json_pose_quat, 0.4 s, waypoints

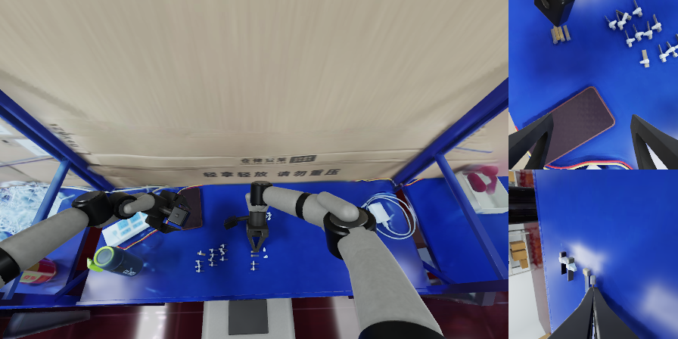R 295 -37 12, -78 7 -62, 63 3 -78, 0. L 371 188 125, -4 -46 -88, -89 41 -18, 65. Camera 139 -16 800, 51 -3 -86, -3 -100 1
{"right": {"position": [0.295, -0.037, 0.012], "rotation": [0.332, -0.637, -0.637, 0.280], "gripper": 0.000}, "left": {"position": [0.371, 0.188, 0.125], "rotation": [0.141, 0.506, -0.829, 0.194], "gripper": 0.065}}

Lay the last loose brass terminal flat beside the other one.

{"right": {"position": [0.298, -0.038, 0.010], "rotation": [0.323, -0.638, -0.641, 0.279]}, "left": {"rotation": [0.141, 0.505, -0.829, 0.194], "gripper": 0.067}}
